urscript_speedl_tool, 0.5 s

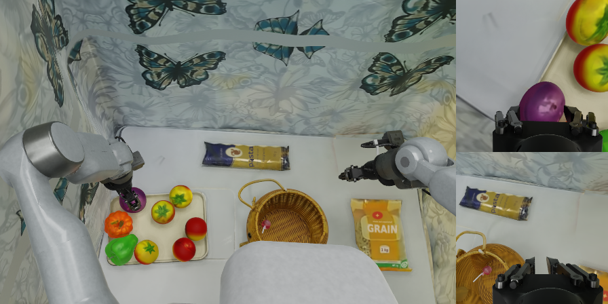R 340 1071 450, -27 93 26, 95 22 24, 21. L -281 1251 441, 0 100 -1, 54 -1 -84, 69. Camera 1287, 1 90 44, 100 -2 0

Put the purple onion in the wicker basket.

speedl(in_tool([-0.001, -0.001, 0.001, 0.00, 0.00, 0.00]), a=5) # right
rq_move(193) # right
speedl(in_tool([0.010, 0.013, -0.098, 0.00, 0.04, 0.08]), a=5) # left
rq_move(177) # left
